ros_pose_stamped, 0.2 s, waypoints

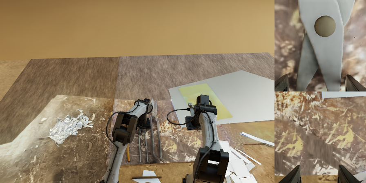R 287 -259 208, 36 0 -93, 0 -100 0, 42. L 408 7 22, -2 0 -100, 8 -100 0, 61. Camera -300 72 1016, 74 -4 -67, -5 -100 0
right_pose: {position: {x: 0.2867, y: -0.2588, z: 0.2084}, orientation: {x: -0.983, y: -0.001, z: -0.182, w: 0.001}}
right_gripper: {position: 0.0416}
left_pose: {position: {x: 0.4083, y: 0.0072, z: 0.0218}, orientation: {x: -0.999, y: -0.043, z: 0.008, w: 0.002}}
left_gripper: {position: 0.0607}

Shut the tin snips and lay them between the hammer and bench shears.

right_pose: {position: {x: 0.2866, y: -0.2581, z: 0.2091}, orientation: {x: -0.983, y: 0.000, z: -0.182, w: 0.001}}
right_gripper: {position: 0.0420}
left_pose: {position: {x: 0.4081, y: 0.0068, z: 0.0317}, orientation: {x: -0.999, y: -0.040, z: 0.007, w: 0.004}}
left_gripper: {position: 0.0619}
